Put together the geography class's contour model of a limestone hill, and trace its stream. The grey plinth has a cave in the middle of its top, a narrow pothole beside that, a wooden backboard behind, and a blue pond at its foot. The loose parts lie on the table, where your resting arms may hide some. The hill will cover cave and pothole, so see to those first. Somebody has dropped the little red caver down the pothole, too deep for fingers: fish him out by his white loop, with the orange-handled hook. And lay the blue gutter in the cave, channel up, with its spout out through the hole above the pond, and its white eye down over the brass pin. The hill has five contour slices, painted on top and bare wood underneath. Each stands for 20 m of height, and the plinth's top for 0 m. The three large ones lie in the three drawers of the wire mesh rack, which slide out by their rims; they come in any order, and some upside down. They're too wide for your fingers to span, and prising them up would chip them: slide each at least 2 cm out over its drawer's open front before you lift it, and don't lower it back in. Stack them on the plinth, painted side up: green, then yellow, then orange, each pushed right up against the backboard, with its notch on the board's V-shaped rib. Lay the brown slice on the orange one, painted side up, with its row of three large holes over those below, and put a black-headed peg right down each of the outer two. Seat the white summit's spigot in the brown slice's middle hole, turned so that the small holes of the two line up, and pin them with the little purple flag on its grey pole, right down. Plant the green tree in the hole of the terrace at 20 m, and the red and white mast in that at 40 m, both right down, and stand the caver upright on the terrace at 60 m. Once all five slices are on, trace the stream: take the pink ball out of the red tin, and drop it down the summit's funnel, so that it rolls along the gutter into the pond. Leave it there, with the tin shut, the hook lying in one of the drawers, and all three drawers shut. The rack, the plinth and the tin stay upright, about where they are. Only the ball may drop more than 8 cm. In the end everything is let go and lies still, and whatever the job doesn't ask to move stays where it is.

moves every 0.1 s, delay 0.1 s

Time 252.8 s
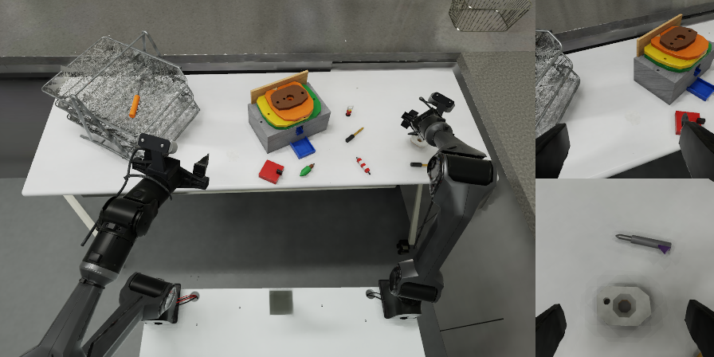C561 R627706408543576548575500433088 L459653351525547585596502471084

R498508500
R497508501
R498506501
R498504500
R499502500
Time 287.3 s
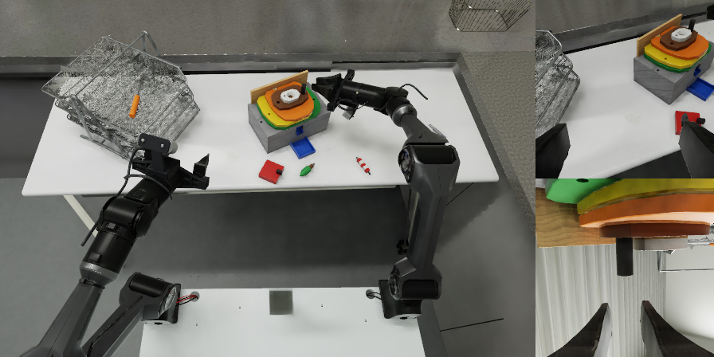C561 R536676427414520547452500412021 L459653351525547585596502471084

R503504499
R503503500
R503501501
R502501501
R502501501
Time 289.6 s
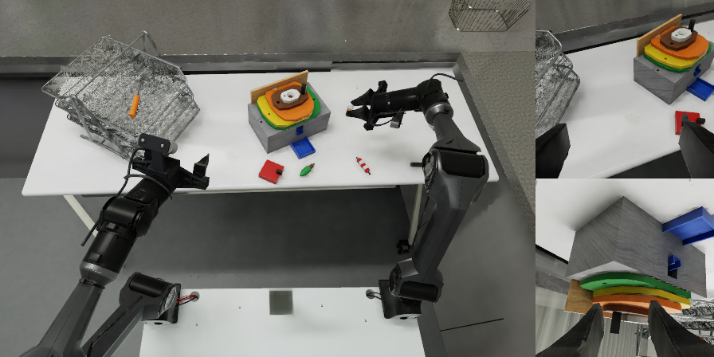C561 R564687412434566537463514408032 L459653351525547585596502471084

R529517493498501483500
R533518492497501481507
R537520490496500479507
R531517493497500483500
R534519492497500481500
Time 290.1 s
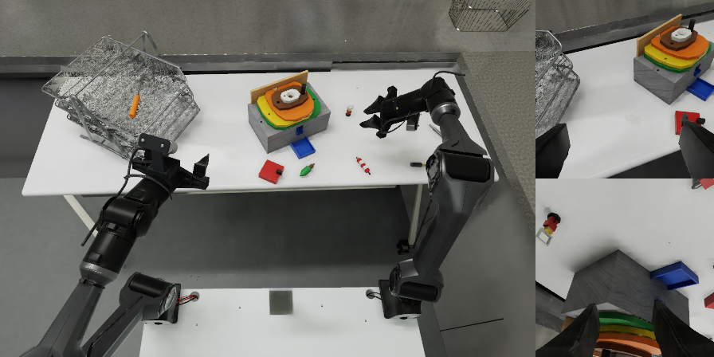C561 R575692407450581531469517406039 L459653351525547585596502471084

R538520490496500478500
R532517494498500482500
R535518493497500480505
R539520491496499477505
R546523488494498473500
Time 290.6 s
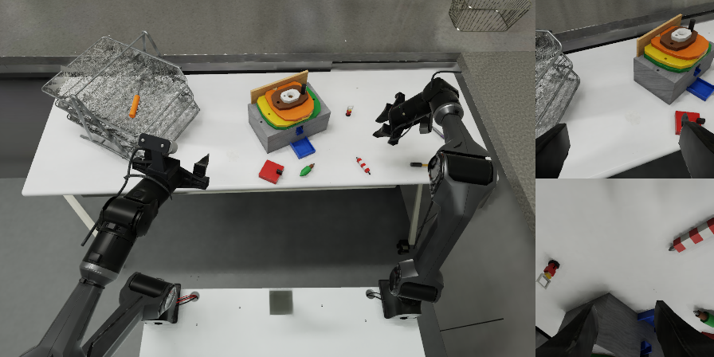C561 R585696401467591524475516405042 L459653351525547585596502471084

R548524486493496472500
R548523486492495472500
R548522487492494472500
R535517493495495479500
R533517494495495480500
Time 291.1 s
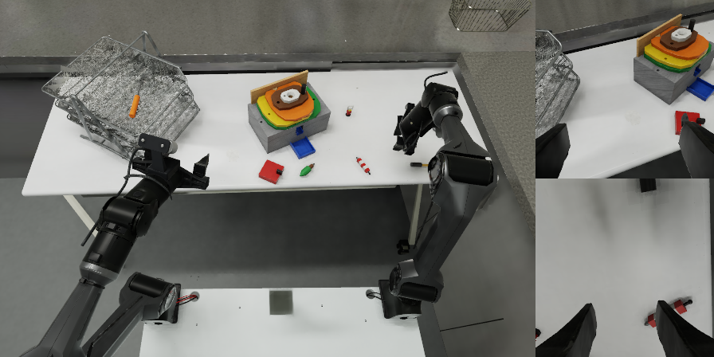C561 R600702394495599512483511402043 L459653351525547585596502471084

R532517494495494480500
R533518494494494480500
R527515498496495484500
R524514500496495486500
R523514500496494486500
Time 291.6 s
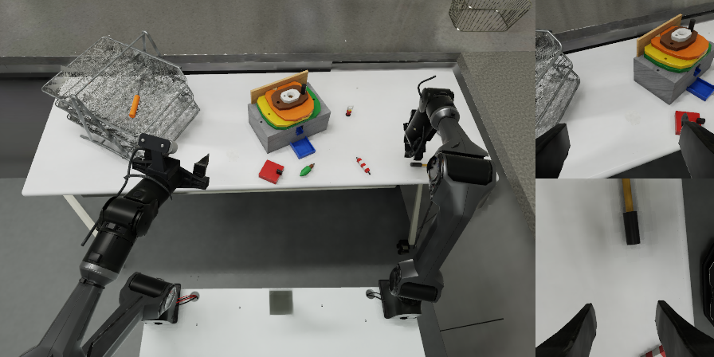C561 R608705390510599505488507401043 L459653351525547585596502471084

R523514499496494486500
R522513500497494487500
R521512500497494487500
R520512501497494488500
R520512502497494488500
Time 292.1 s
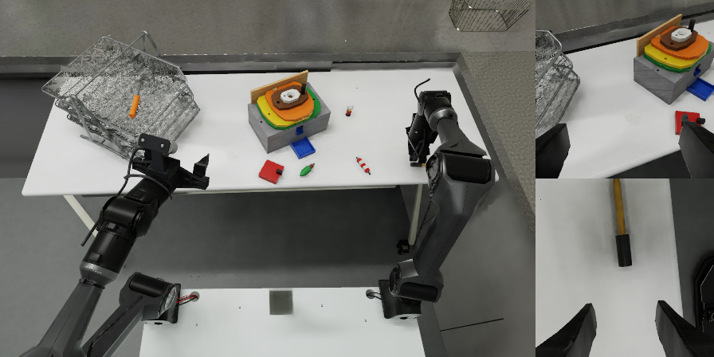C561 R612707388517599501490503401043 L459653351525547585596502471084

R520512502497494488500
R518511503498494489500
R515510504498494490500
R513509505499494491500
R513508505499494492500
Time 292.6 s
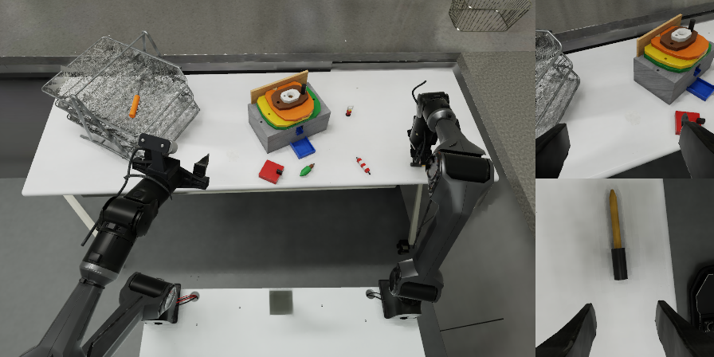C561 R614708387521598499491501400043 L459653351525547585596502471084

R513508505500495492500
R513508505500495492500
R511506505500495493500
R509503505500496495500
R506501503500498496500
